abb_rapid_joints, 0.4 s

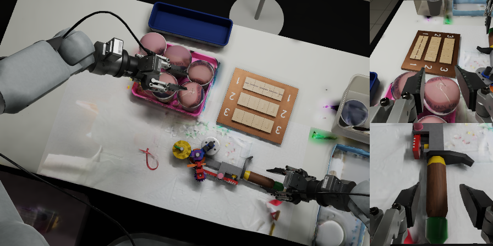R joints -33 39 -51 70 25 17 -35, 326 -145 45, 7 71 -70, 100 -10 0, 49. L joints 4 -42 70 -64 -55 -22 46, 495 138 202, 15 -82 -54, -98 -18 -1, 35. Camera 142 42 1317, 22 6 -97, 26 -97 0
T_ROB_R: MoveAbsJ [-33.3,39.2,-50.7,70.0,25.1,16.7,-35.0], vmax, fine, tool0;
T_ROB_R: g_MoveTo 49.4;
T_ROB_L: MoveAbsJ [4.4,-41.6,69.5,-63.7,-54.6,-21.6,45.9], vmax, fine, tool0;
T_ROB_L: g_MoveTo 35.3;

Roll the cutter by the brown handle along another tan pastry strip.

T_ROB_R: MoveAbsJ [-33.7,41.3,-50.9,68.6,24.5,16.4,-33.9], vmax, fine, tool0;
T_ROB_R: g_MoveTo 47.8;
T_ROB_L: MoveAbsJ [4.4,-41.8,69.5,-63.6,-54.7,-21.6,45.9], vmax, fine, tool0;
T_ROB_L: g_MoveTo 36.0;
